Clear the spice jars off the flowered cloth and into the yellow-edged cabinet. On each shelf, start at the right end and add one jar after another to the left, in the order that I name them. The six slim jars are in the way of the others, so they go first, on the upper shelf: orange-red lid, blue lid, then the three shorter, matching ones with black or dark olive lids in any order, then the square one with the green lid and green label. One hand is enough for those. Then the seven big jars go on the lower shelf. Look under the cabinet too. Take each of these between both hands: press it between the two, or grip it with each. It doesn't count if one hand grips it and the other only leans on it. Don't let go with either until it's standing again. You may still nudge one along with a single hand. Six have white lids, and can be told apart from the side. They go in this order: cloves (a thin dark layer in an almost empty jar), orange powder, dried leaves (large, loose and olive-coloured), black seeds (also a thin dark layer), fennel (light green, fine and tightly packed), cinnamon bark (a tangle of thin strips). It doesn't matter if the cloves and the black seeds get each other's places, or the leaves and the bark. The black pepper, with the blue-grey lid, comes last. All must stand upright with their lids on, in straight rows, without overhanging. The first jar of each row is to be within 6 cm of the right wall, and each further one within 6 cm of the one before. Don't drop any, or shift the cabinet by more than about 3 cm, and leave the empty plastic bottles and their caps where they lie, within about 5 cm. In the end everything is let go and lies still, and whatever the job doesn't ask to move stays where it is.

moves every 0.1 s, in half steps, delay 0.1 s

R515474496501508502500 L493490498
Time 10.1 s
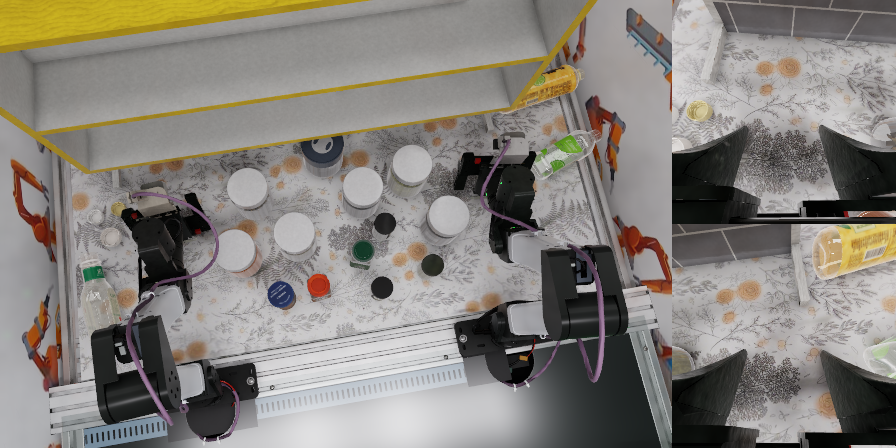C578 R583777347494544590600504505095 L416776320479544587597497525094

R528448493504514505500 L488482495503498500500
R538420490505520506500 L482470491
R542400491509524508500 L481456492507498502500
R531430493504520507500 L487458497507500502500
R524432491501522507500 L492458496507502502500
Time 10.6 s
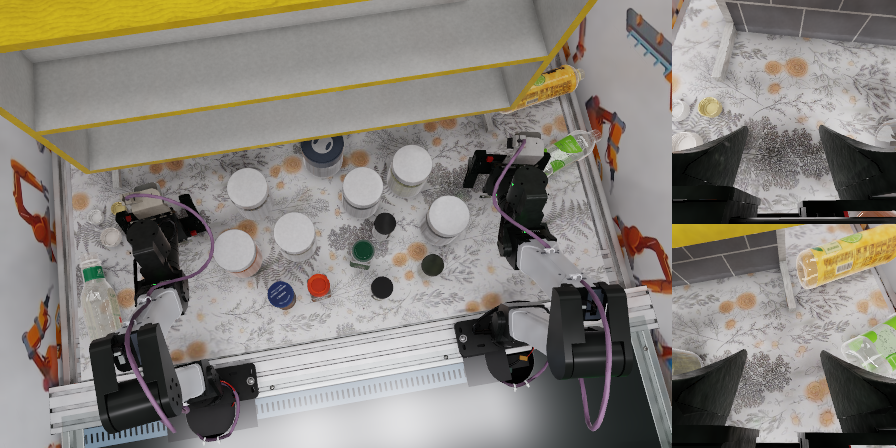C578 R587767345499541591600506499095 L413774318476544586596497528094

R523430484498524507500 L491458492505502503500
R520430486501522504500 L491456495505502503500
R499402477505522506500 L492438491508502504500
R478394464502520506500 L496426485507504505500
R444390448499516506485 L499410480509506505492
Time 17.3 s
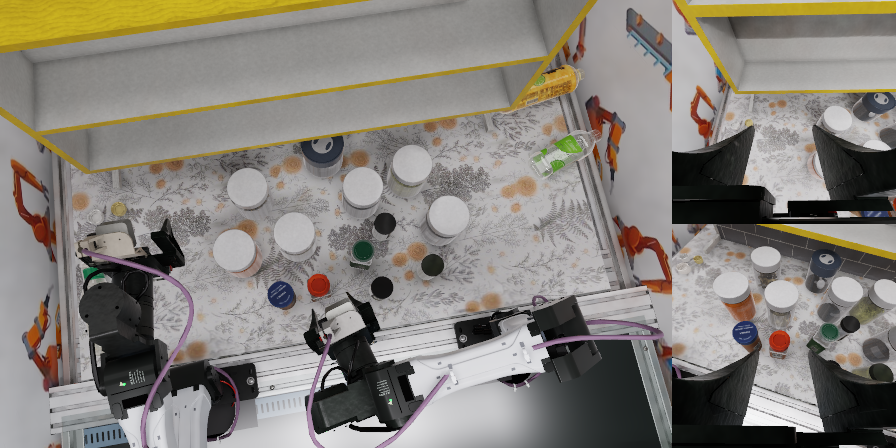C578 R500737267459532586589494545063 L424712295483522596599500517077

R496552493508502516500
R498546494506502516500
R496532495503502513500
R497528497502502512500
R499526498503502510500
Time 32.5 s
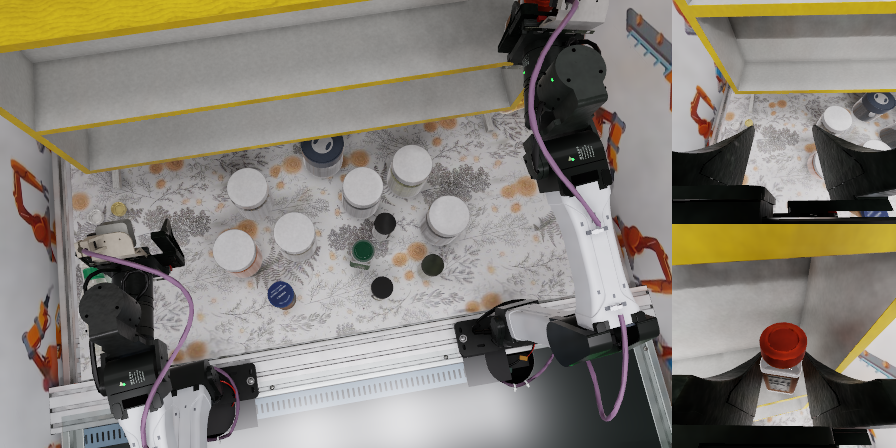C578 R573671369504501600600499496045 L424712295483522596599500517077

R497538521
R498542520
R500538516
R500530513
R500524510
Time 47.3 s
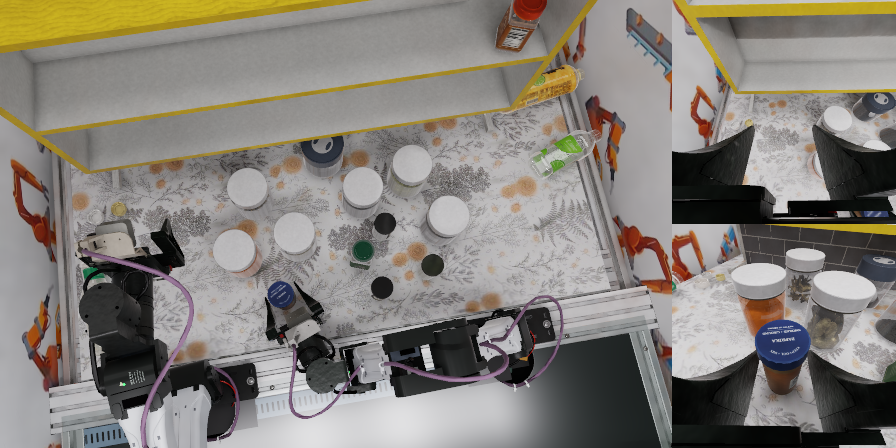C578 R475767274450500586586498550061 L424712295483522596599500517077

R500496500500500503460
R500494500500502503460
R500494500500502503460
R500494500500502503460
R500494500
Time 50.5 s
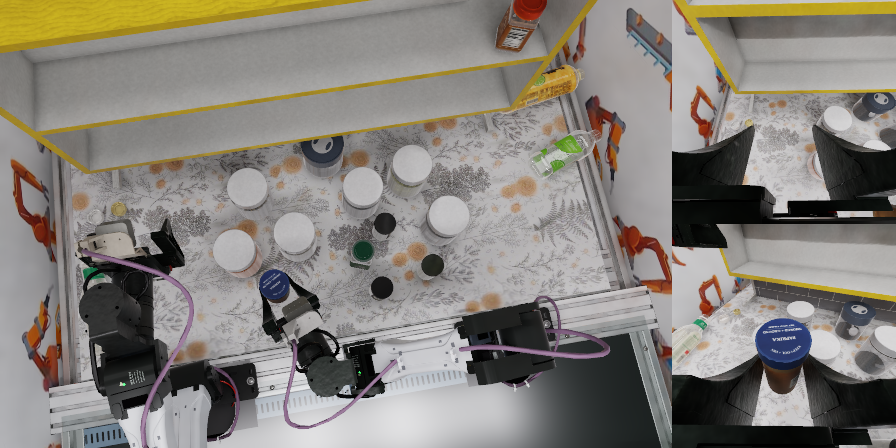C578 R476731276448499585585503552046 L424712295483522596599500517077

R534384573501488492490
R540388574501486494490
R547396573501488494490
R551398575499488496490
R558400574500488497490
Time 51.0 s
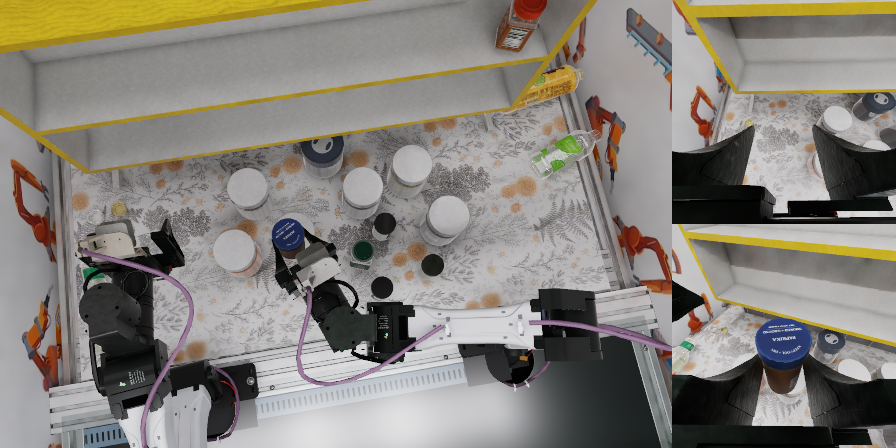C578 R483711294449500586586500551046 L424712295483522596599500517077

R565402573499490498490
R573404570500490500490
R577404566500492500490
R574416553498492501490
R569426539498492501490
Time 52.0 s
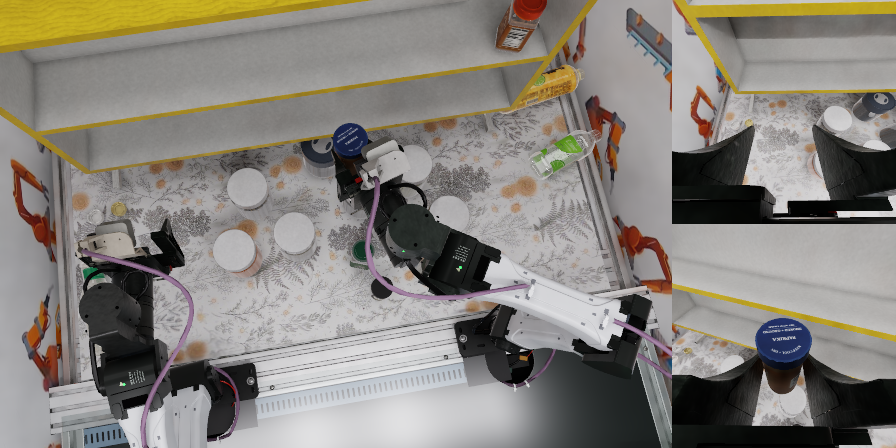C578 R507689323455504589589496545046 L424712295483522596599500517077

R558428514503496510490
R559428509505496512490
R563434508503496510490
R572434516502500509490
R560440507503500510490
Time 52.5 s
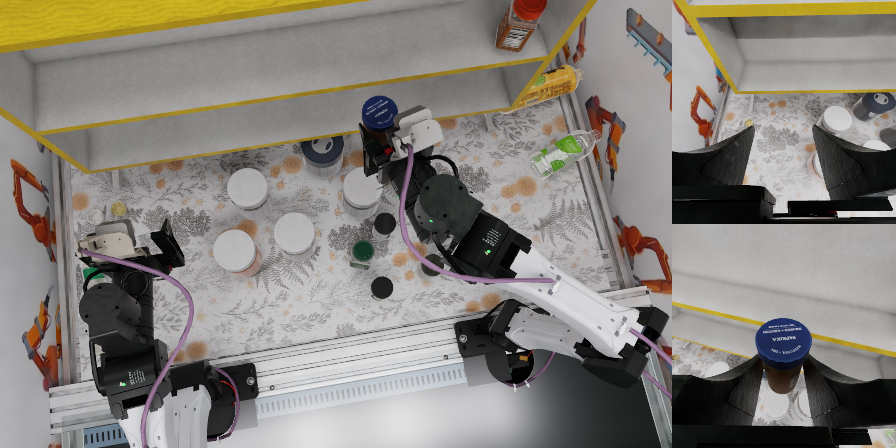C578 R519683331460504592592496540046 L424712295483522596599500517077

R559440503506500511490
R563442505506500511490
R577440515506504511490
R562440506506502511490
R560440500507502512490
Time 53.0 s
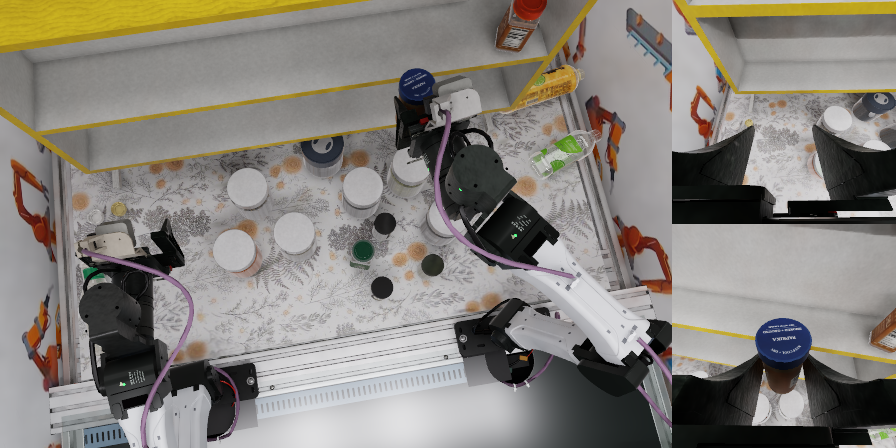C578 R532679339469505595595496531046 L424712295483522596599500517077

R561444502508502509490
R569444508508504509490
R562446503509506511490
R547448495509502511490
R536454491508500509490
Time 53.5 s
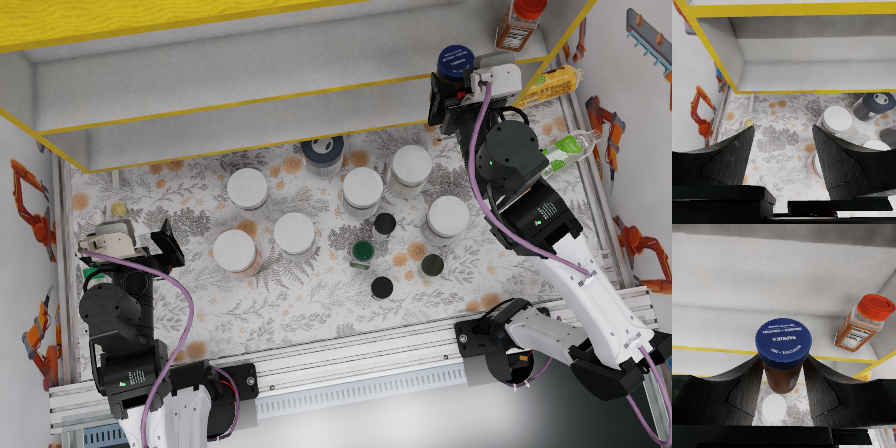C578 R544676346478505598598496522046 L424712295483522596599500517077

R534454491508498509490
R533452493510500510490
R525456490510498510490
R518460488509496508490
R515460487509496508490
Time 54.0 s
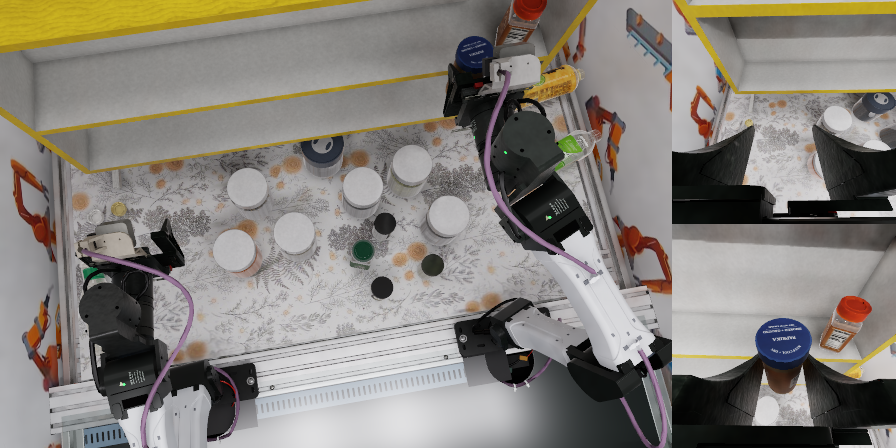C578 R550675348483505598598496517046 L424712295483522596599500517077

R517458489509496508490
R517458489509498508490
R514460489509496508490
R507464486509496508490
R501468486508494506490
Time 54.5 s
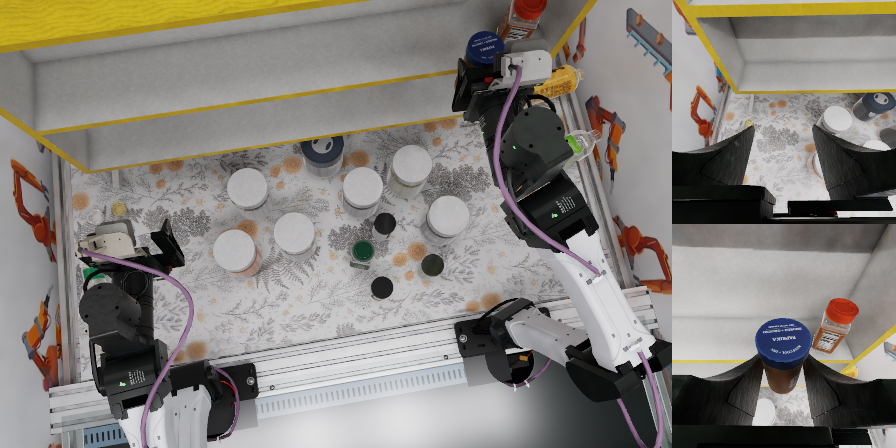C578 R553674349486505599599497515046 L424712295483522596599500517077

R500466484508494506490
R500466484508494506490
R500466484508494506490
R499470486508494506490
R500476487505496506490
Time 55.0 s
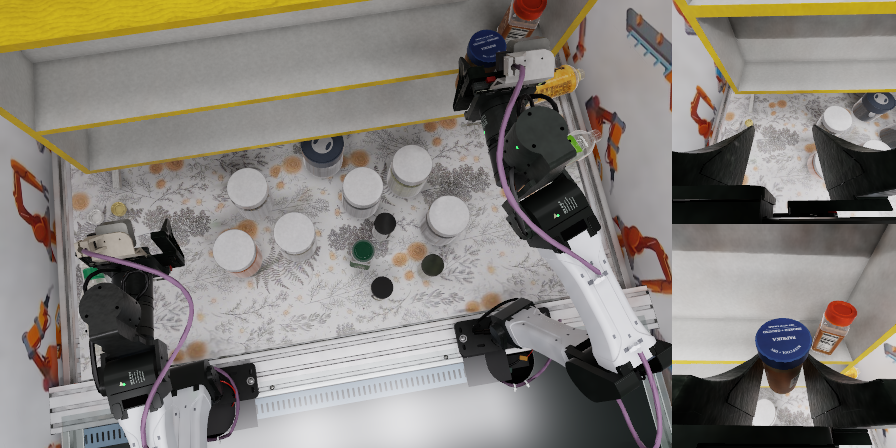C578 R553672349484504599599497516046 L424712295483522596599500517077

R504480489505496506490
R505482491505498506490
R504488492
R500496497
hold
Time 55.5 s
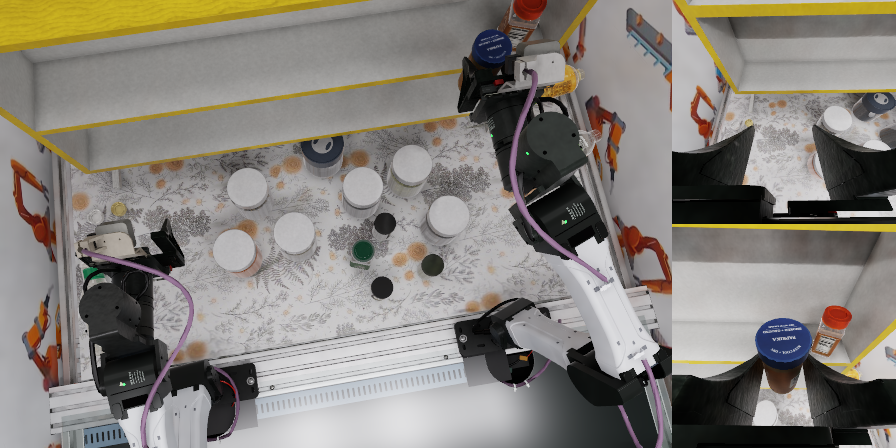C578 R554669347483501598598499517046 L424712295483522596599500517077

R495504504
R495504504
R497504505
R498504504
R498504504
R497504505
R498506504
R498506504
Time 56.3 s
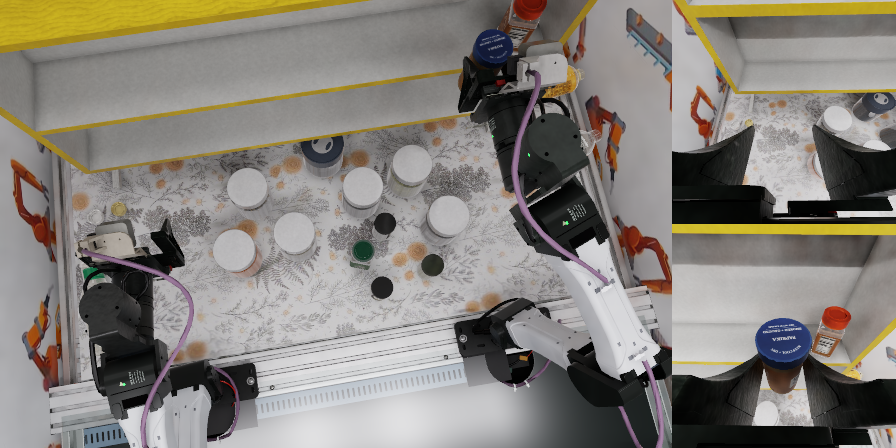C578 R554669347483500598598500517046 L424712295483522596599500517077

R498508504
R497510503
R498510504
R498510504
R500508503
R498506501
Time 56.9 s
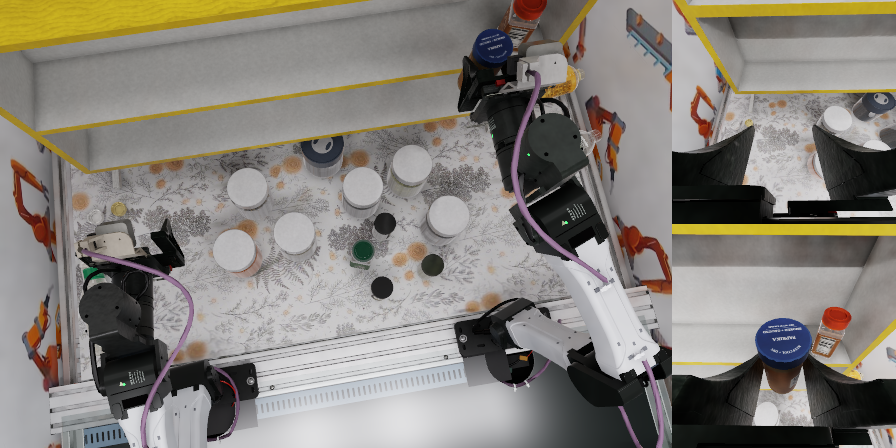C578 R554669347483500598598500518046 L424712295483522596599500517077

R498506501
R500504503
R500504503
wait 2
R496502524
R493500545
R488496567
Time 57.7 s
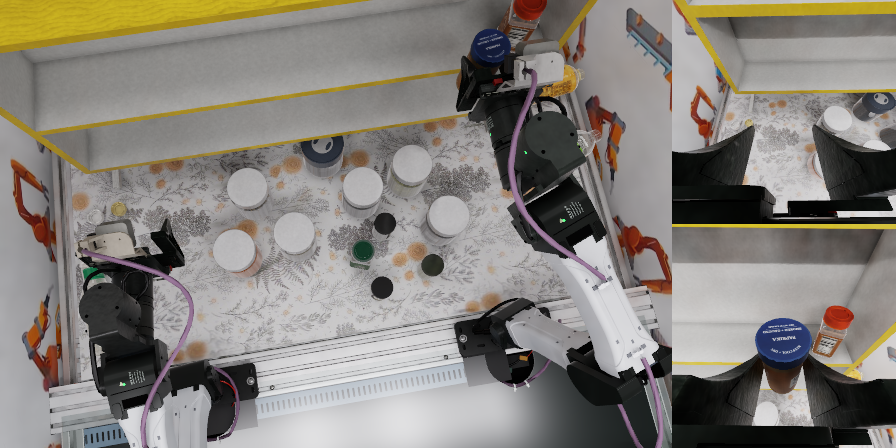C578 R553671349483501598598499517046 L424712295483522596599500517077

R487482573
R487464570508498504490
R487454563512496505490
R492452540512496505490
R495472525512496505490
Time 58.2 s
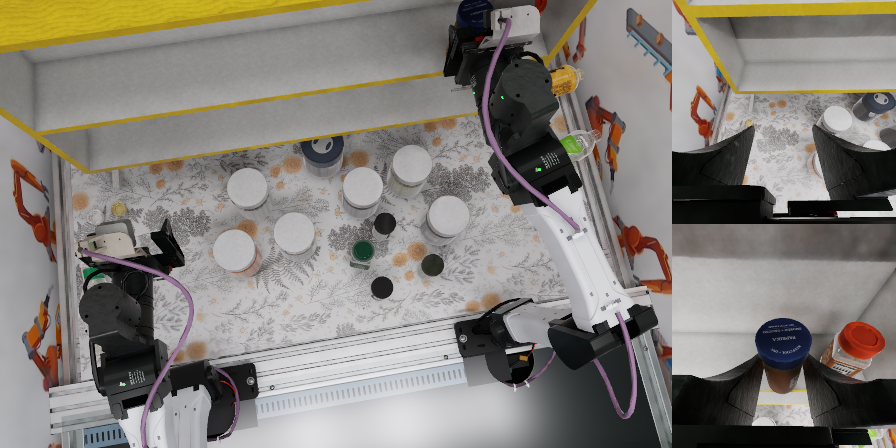C578 R550675365484506599599498516046 L424712295483522596599500517077

R496486514511498504490
R496496511511498504490
R499504508507498502490
R501510504
R503502500
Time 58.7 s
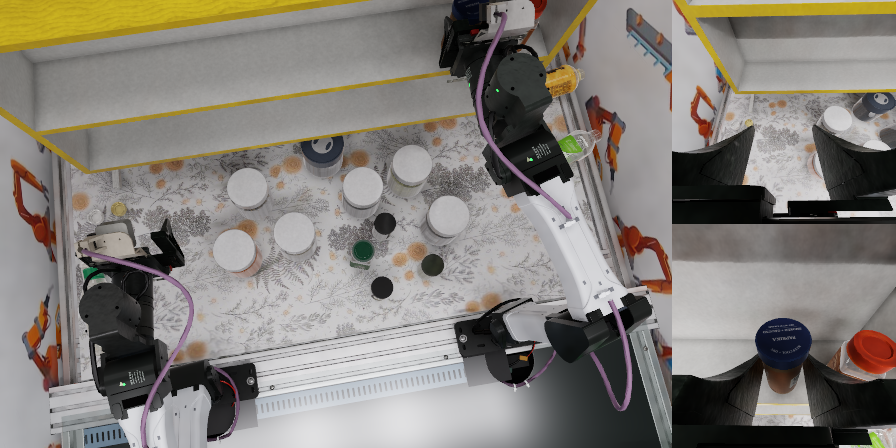C578 R549677368483504599599499517046 L424712295483522596599500517077

R502500499507498502490
R503498495507498502490
R505496493507500502490
R505502491
R508506488
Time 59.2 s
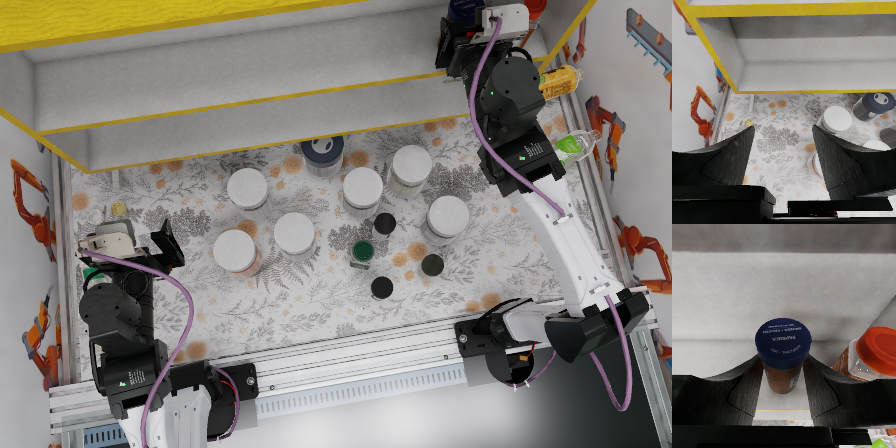C578 R549680370483501599599500517046 L424712295483522596599500517077

R509506485
R507508486
R508508488
R508508488495500497490
R508508488495500497490
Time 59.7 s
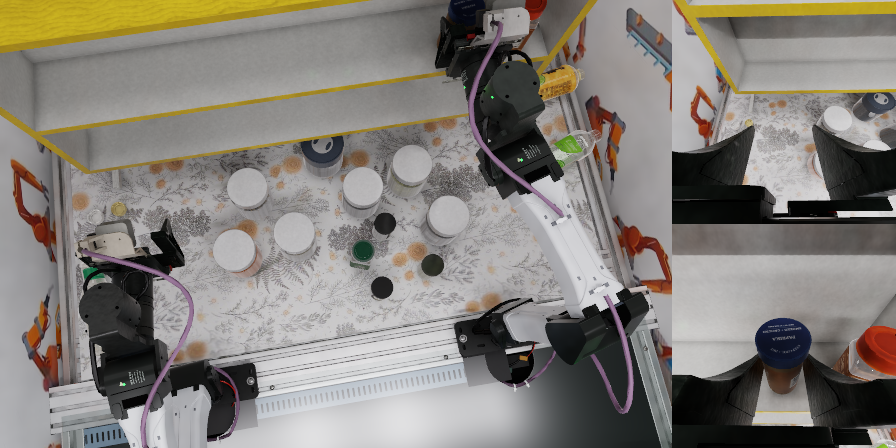C578 R549679370483498599599500517046 L424712295483522596599500517077

R508508488495500497490
R508508488495500497490
R507508489495500497490
R506508492495500497490
R503506495
R502506499
R500506500
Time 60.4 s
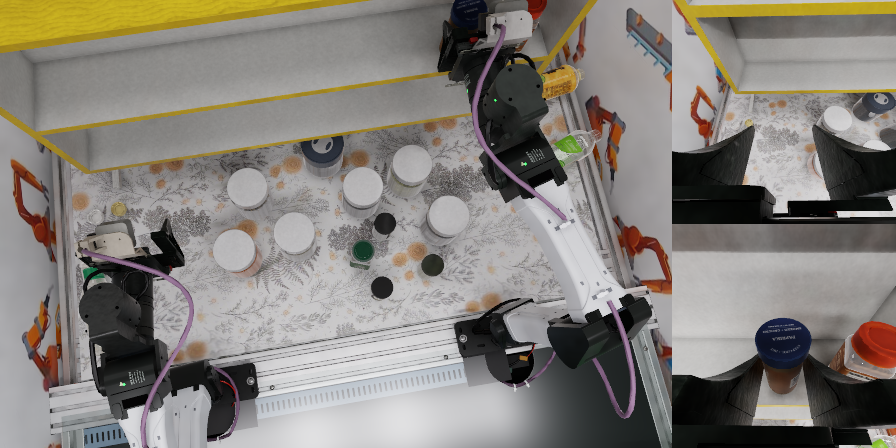C578 R550680368483500599599500517046 L424712295483522596599500517077

R500506500
R500506500
R500506500
R500506500
R500506500
R500506500
R500506500
R500504500
R500504500
R501504502
R501504502
R500504500
R500504500
R501502502499500498522
R501498502499500498522
R503496479499500498520
R506474457505500503500
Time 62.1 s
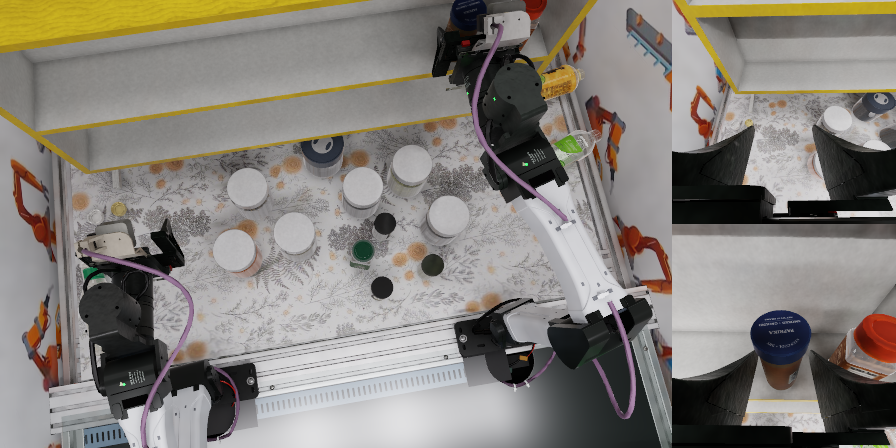C578 R550683367483505598599499517066 L424712295483522596599500517077

R507460432511500507500
R510456417514500507500
R500468412509502508500
R496484416505504509500
R491498430501506507500
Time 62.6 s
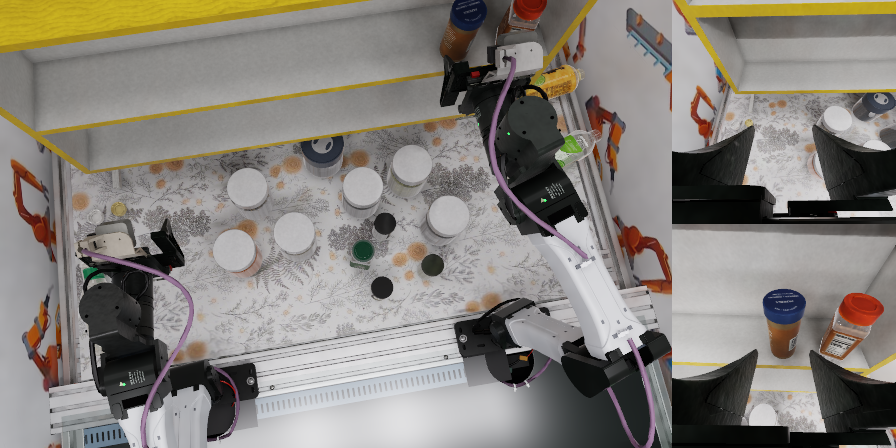C578 R551680353481506598598498520066 L424712295483522596599500517077

R487516433495510509500
R481524436492512512500
R477530434490514513500
R488520453493514514500
R490522454494516515510
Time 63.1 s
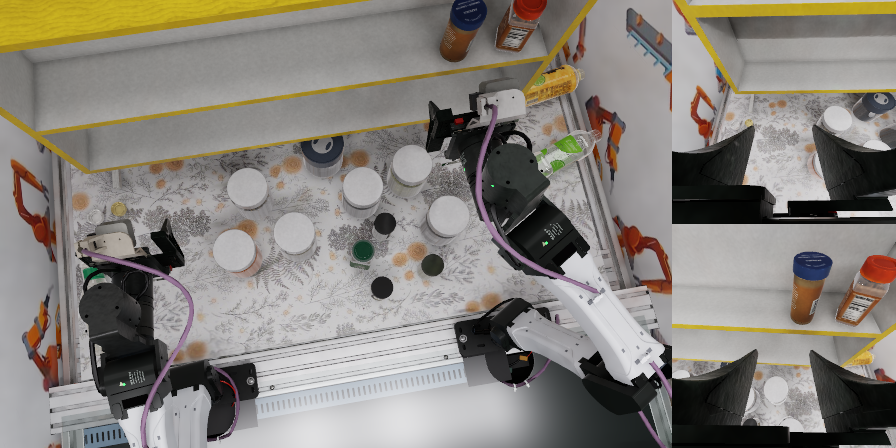C578 R546685337479513597598499521066 L424712295483522596599500517077

R486528452494514515510
R476536439493512516506
R484526456494512515500
R487526459494514515500
R486532455494512515500
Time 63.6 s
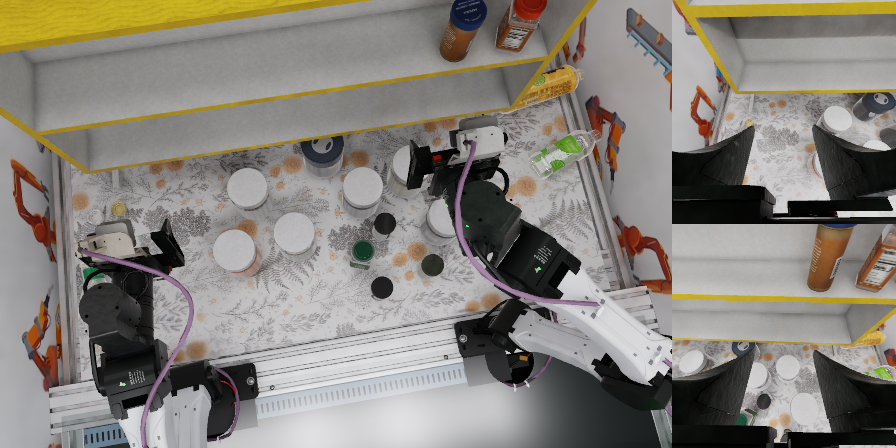C578 R541692325480521596598502520076 L424712295483522596599500517077

R476542442493508516500
R483532457494510515500
R487532459497512515500
R484536456497510515500
R478548445496506514500
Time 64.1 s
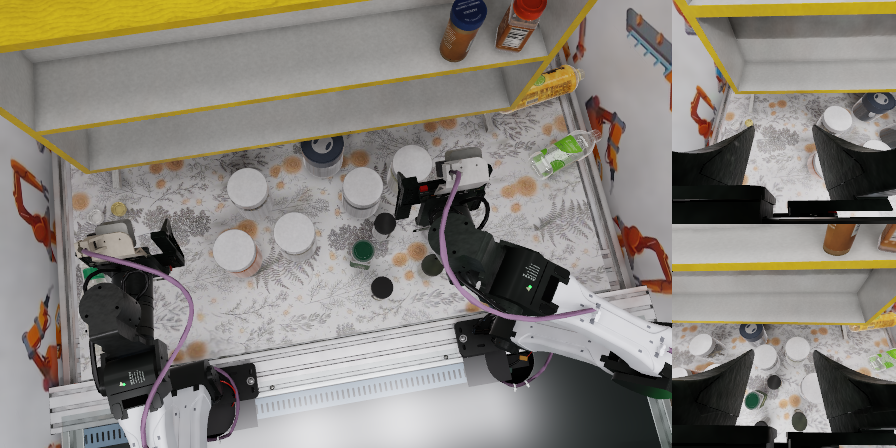C578 R536700314478527594598505521076 L424712295483522596599500517077

R484534459497508513500
R490534459499508514500
R489538455499508514500
R483550444499504511500
R487538459500506510500
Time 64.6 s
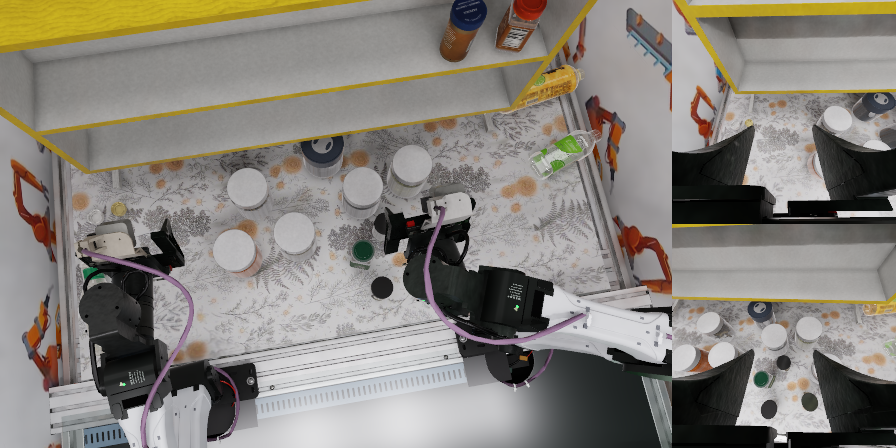C578 R532710303474532591597507525076 L424712295483522596599500517077

R490540459502506512500
R490544456503506510500
R486556445502502509500
R488542460504504507500
R490546462505504506500
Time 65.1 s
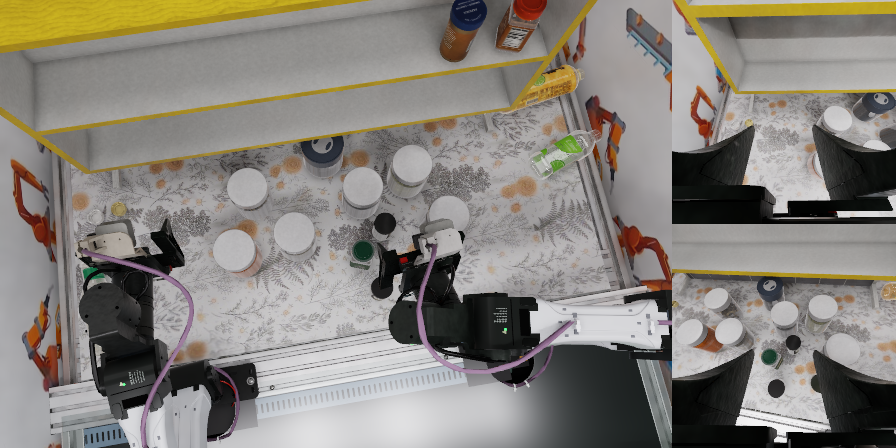C578 R530719291468535588595509530076 L424712295483522596599500517077

R491552458507500505500
R490562446507496502500
R493550459508498504500
R495550463508498504500
R500554462511496504500
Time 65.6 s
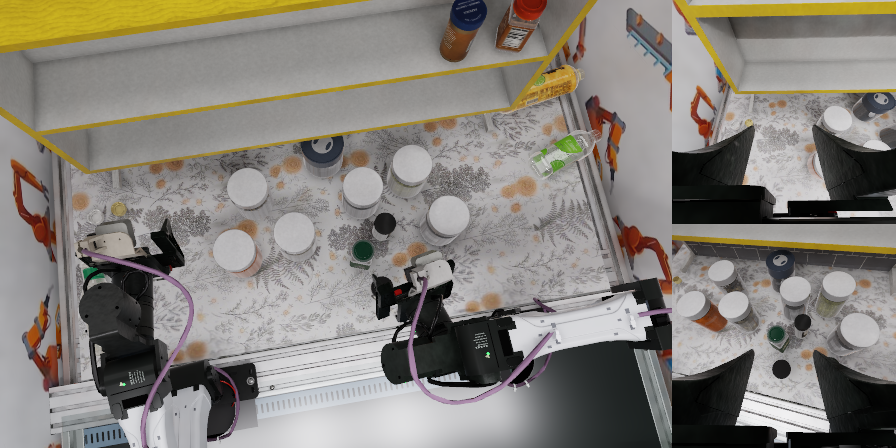C578 R528729280463537585593509537076 L424712295483522596599500517077

R500564453511492501500
R501552466511496501500
R503552472511496501500
R505554475513496503500
R506560472513494500500
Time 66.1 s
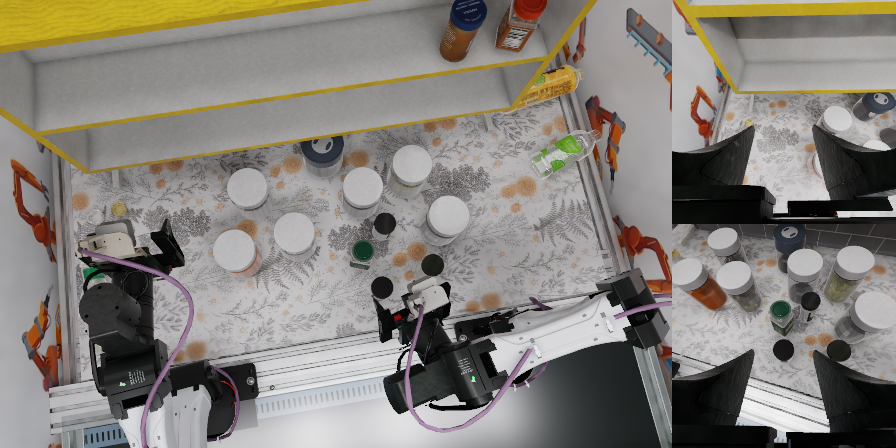C578 R529741271458539582590506543076 L424712295483522596599500517077

R504556476511494501500
R500532487512498505500
R501526492511498507500
R499524493511496504500
R502526496513496503500
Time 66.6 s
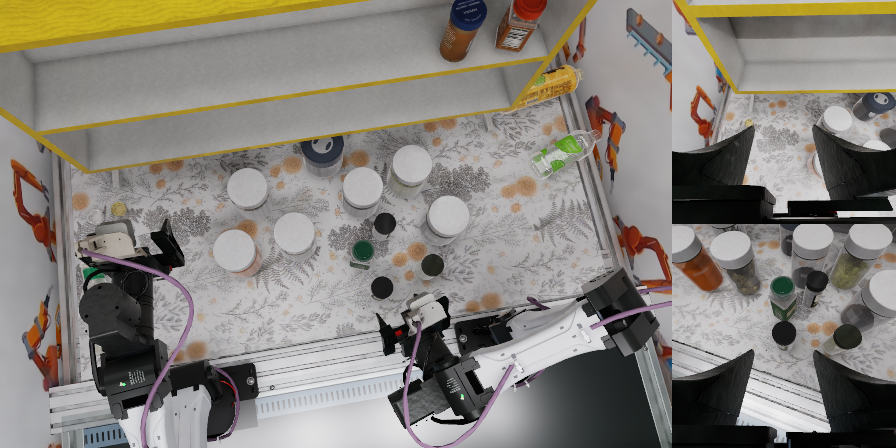C578 R531750267456539581588503547076 L424712295483522596599500517077

R499524496513496503500
R495520494511496504500
R495518494511496504500
R495518494509496505500
R495520494509496505500
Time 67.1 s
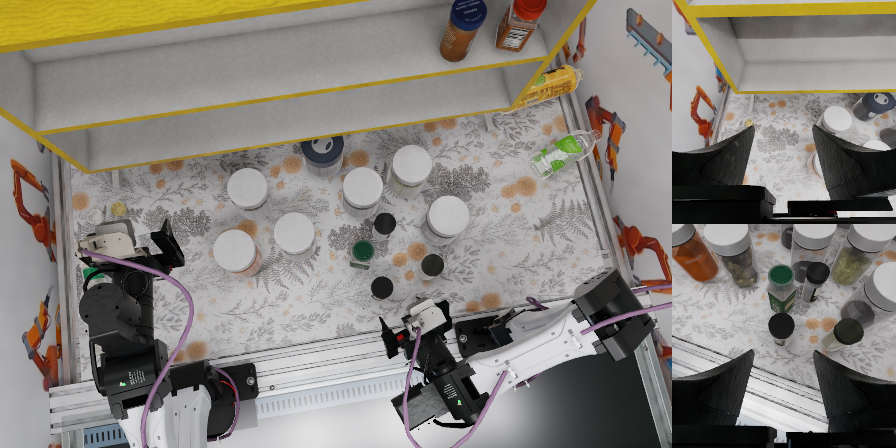C578 R532754265456539581588500548076 L424712295483522596599500517077

R495518494509496505500
R493512495508496506500
R490508498508498506500
R492506499508498506500
R492504499508498506500
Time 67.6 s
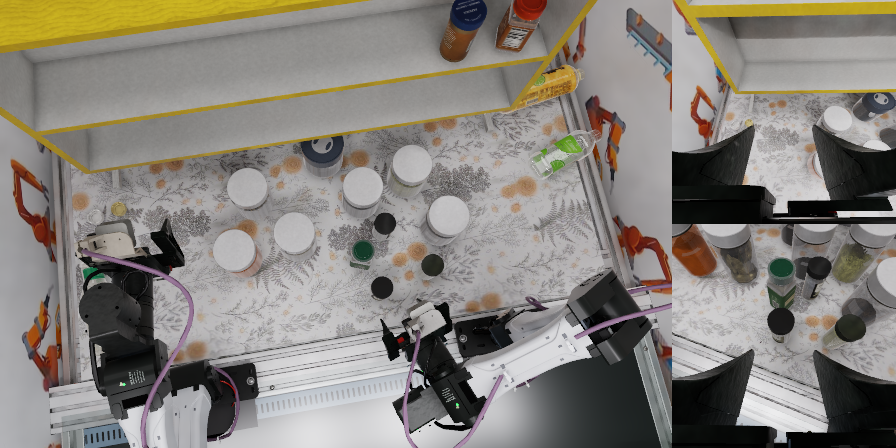C578 R533756265455539580587499549076 L424712295483522596599500517077

R492504499508498506500
R492504499508498506500
R492502499508498506500
R493498501506498508500
R494496502505498506500
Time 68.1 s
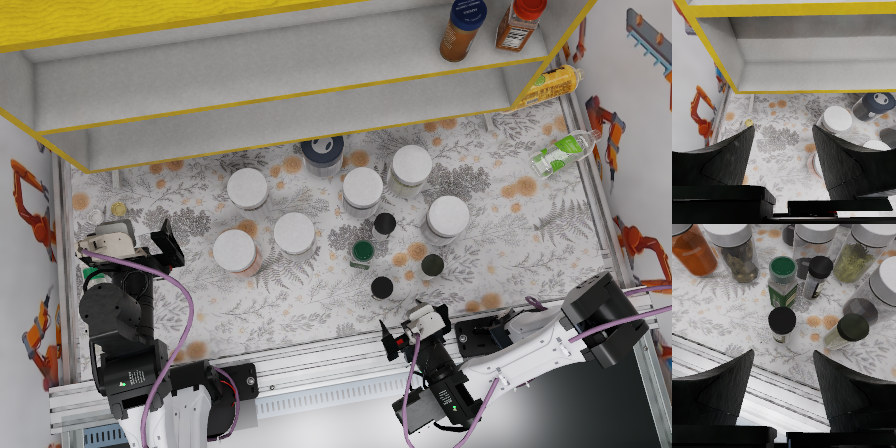C578 R532757264455537581587499549076 L424712295483522596599500517077

R497496503
R498496501
hold
hold
hold
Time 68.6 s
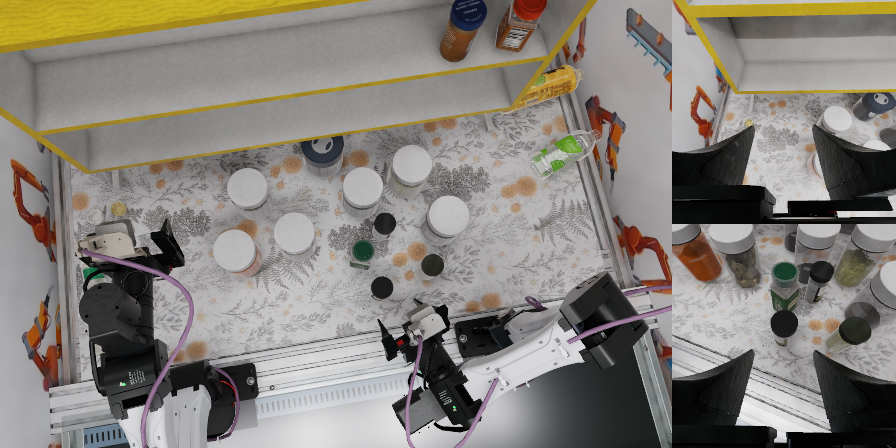C578 R532757265453534581587500550076 L424712295483522596599500517077

R495514512509500505500
R486528524522500511500
R481534531526500512500
R476526530523500512500
R472512523516500516500
R471504518513500515500
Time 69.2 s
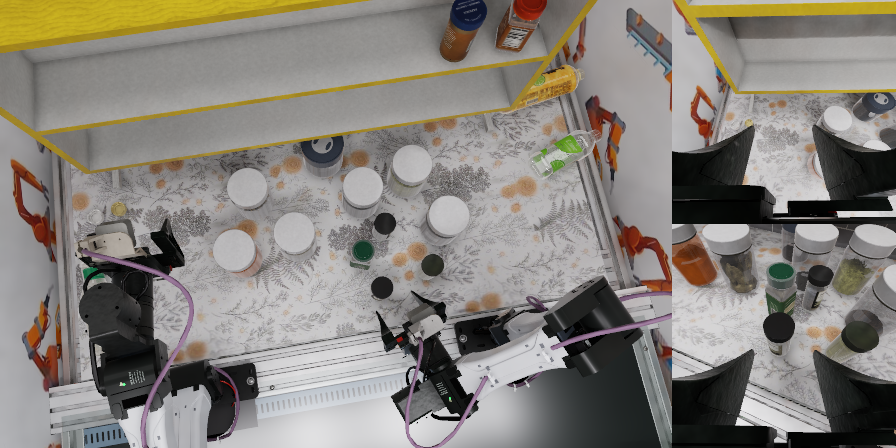C578 R531763269451523584586497550076 L424712295483522596599500517077

R472498513509500514500
R473494512507502512500
R475490510506502513500
R476492512505502512500
R479494512503500510500
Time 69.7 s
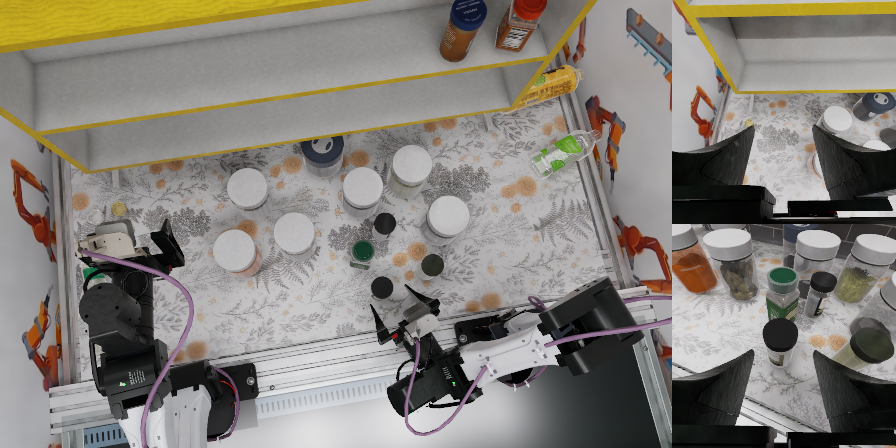C578 R529766273450515586586496551076 L424712295483522596599500517077

R478490511502500512500
R474486506502500512500
R474484506500500513500
R475488507502500512500
R479494509502500509500
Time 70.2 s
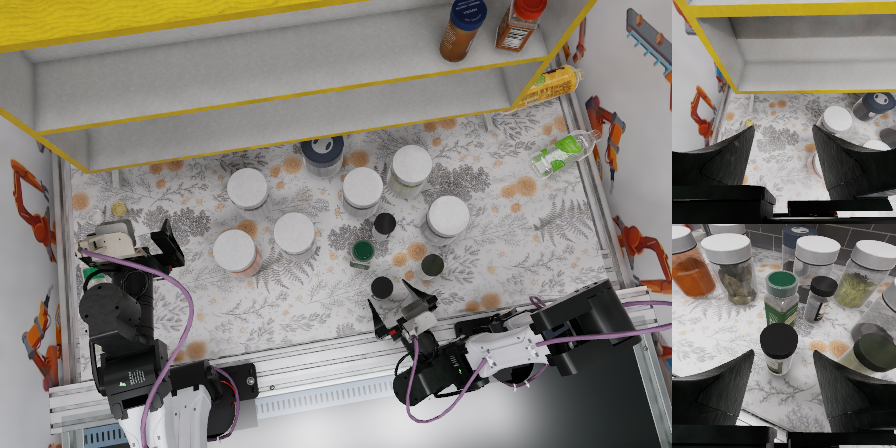C578 R528767275450511586586496551076 L424712295483522596599500517077

R478492508500500510500
R475488507500500513500
R476490509500498513500
R478492511499498511500
R478486505496496514500
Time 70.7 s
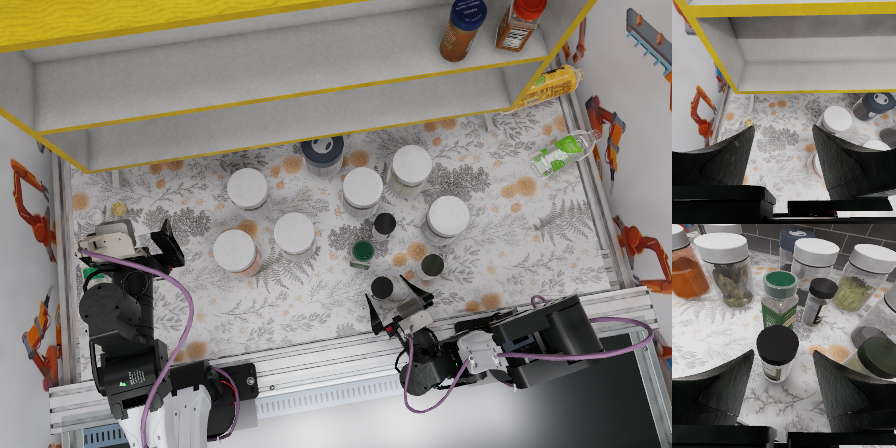C578 R527769278452507587587493549076 L424712295483522596599500517077

R476482499494494515500
R481488495496492511500
R485494497497492505500
R485496497497492505493
R485496497495492504493
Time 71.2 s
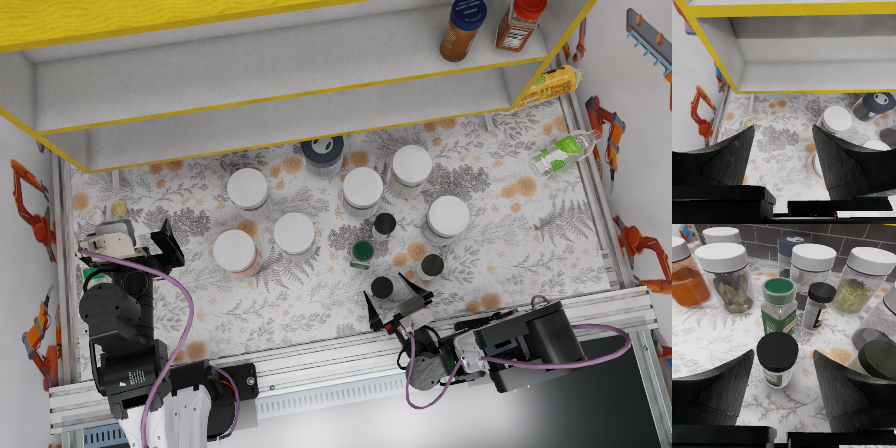C578 R526767279452505588588497548075 L424712295483522596599500517077

R486498496497492503495
R489500496498494501500
R492498496
R496502498
R500504500500498497491
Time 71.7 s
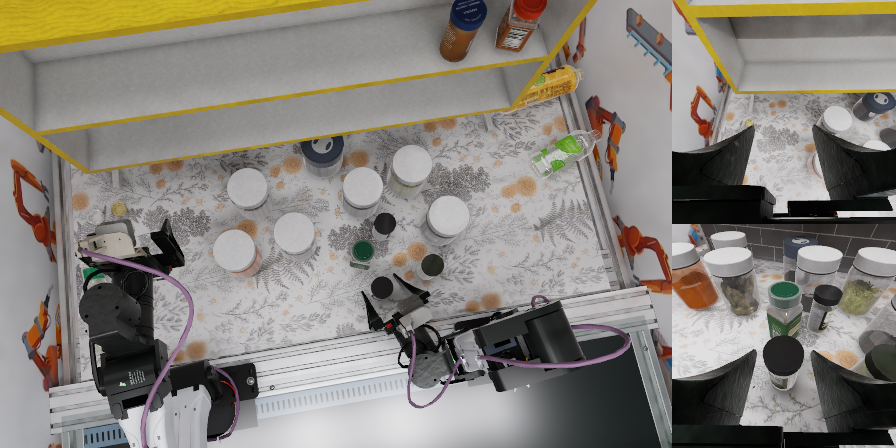C578 R524767278450505586586500550069 L424712295483522596599500517077

R500504500500500497491
R503502500500500497494
hold
hold
hold
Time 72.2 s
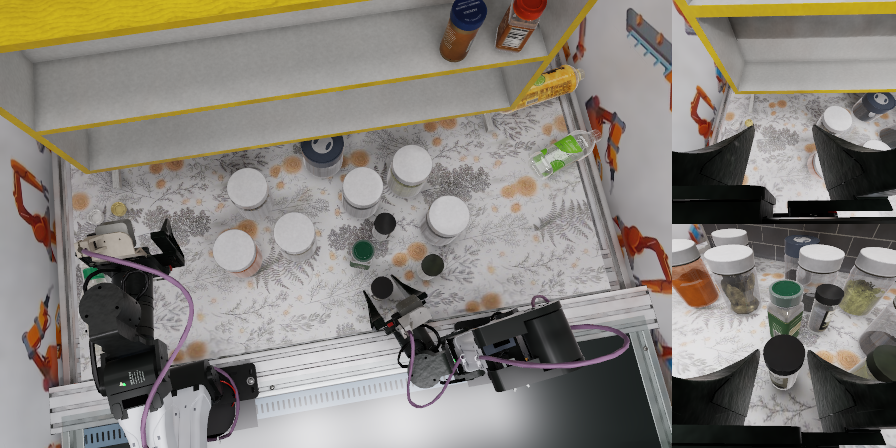C578 R524767278449506586586498551061 L424712295483522596599500517077

R500498500500502503460
R499496498498502504460
R499494498498500504460
R499496498498500504460
R497496500498502504460
